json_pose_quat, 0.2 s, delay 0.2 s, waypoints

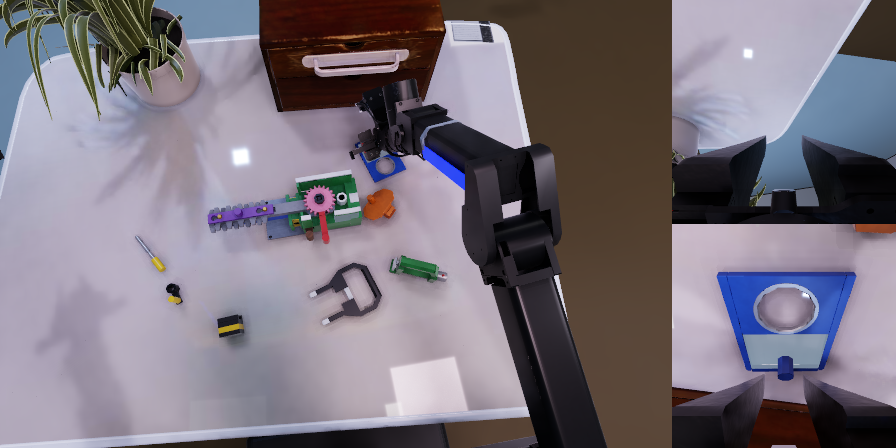R 616 -183 34, 49 15 -86, -27 96 1, 34. L 564 531 228, 49 28 -83, -24 95 18, 36. Camera 206 -40 759, 30 -3 -95, -16 -99 -2
{"right": {"position": [0.616, -0.183, 0.034], "rotation": [0.265, -0.130, 0.955, 0.042], "gripper": 0.034}, "left": {"position": [0.564, 0.531, 0.228], "rotation": [0.267, -0.094, 0.952, 0.120], "gripper": 0.036}}

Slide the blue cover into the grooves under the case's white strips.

{"right": {"position": [0.617, -0.180, 0.020], "rotation": [0.261, -0.125, 0.956, 0.041]}, "left": {"position": [0.563, 0.531, 0.228], "rotation": [0.269, -0.096, 0.951, 0.121]}}
